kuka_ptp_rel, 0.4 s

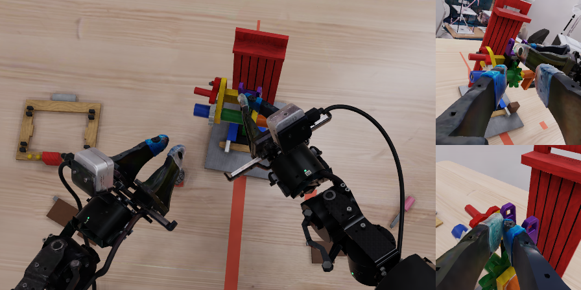R joints 21 24 -55 66 32 1 23, 373 -1 171, 78 62 -8, 62 -78 0, 0. L joints 18 -32 18 94 -39 -21 -20, 285 90 207, 83 -56 2, -53 -76 37, 24. Camera 45 9 909, 33 3 -94, 9 -100 0

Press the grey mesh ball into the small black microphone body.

R: PTP_REL {A1 -5.76, A2 9.37, A3 0.56, A4 9.65, A5 -1.64, A6 -1.85, A7 4.83}
L: PTP_REL {A1 -4.02, A2 -9.45, A3 -0.11, A4 -8.87, A5 2.81, A6 -8.75, A7 3.01}
L: GRIP(41.6)
